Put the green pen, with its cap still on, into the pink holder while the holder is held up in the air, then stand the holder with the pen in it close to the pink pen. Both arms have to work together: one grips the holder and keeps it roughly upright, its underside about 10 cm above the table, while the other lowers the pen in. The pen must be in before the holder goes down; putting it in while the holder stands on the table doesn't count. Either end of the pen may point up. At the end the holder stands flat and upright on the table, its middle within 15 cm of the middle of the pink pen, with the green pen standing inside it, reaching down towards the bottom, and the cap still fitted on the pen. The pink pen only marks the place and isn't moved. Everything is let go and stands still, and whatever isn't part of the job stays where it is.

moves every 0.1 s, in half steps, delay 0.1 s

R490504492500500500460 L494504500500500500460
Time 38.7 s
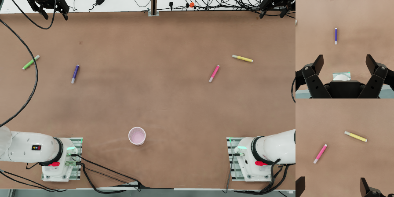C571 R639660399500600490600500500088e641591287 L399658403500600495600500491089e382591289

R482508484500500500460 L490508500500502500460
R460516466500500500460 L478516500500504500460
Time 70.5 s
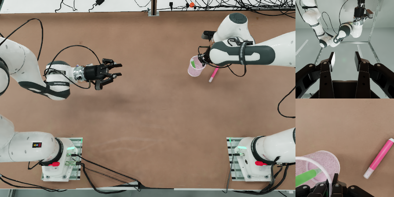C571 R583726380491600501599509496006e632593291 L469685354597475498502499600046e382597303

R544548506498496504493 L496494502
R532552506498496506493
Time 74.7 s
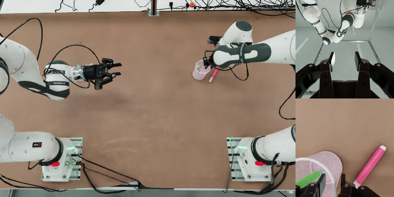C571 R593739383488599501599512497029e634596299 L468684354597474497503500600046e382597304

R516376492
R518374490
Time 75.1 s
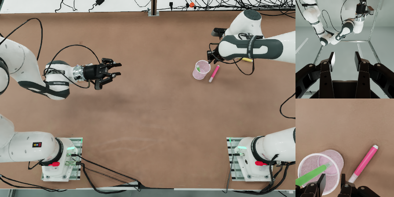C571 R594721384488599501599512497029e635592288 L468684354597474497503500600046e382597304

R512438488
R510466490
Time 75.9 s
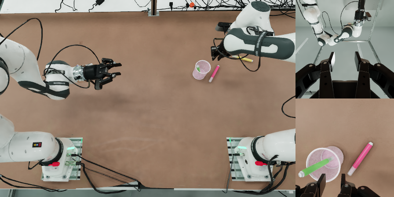C571 R595714382488599501599512497029e635590282 L468684354597474497503500600046e382597304

R504494500
R504496500
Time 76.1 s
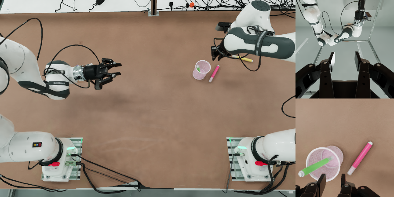C571 R595714382488599500599512497029e635590282 L468684354597474497503500600046e382597304

hold
hold
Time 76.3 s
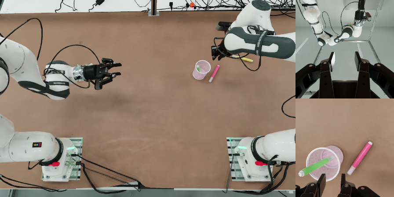C571 R596713382488599500599512497029e635590282 L468684354597474497503500600046e382597304

hold
hold
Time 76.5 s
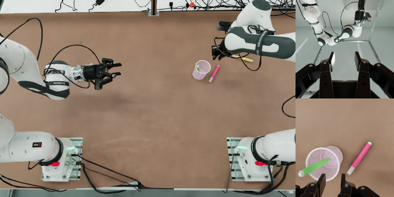C571 R596713382488599500599512497029e635590282 L468684354597474497503500600046e382597304

hold
hold
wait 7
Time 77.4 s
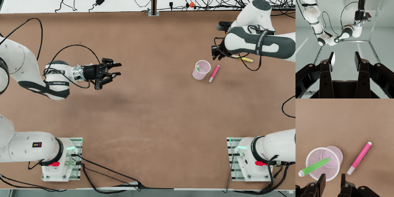C571 R596713382488599500599512497029e635590282 L468684354597474497503500600046e382597304

hold
hold
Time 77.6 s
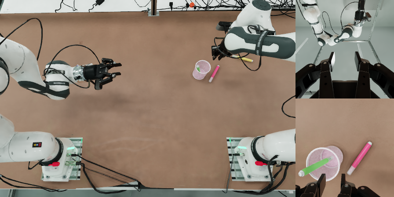C571 R596713382488599500599512497029e635590282 L468684354597474497503500600046e382597304

done
